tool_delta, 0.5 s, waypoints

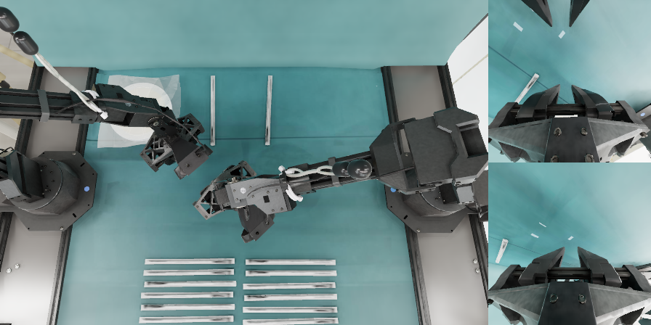R -66 745 162, -24 94 24, -73 -1 -68, 26. L -159 741 247, 10 99 -10, -73 0 -68, 25. Camera 796, 0 96 29, 100 1 0

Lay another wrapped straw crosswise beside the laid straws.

R389416544526495564501 L402336494491496568501
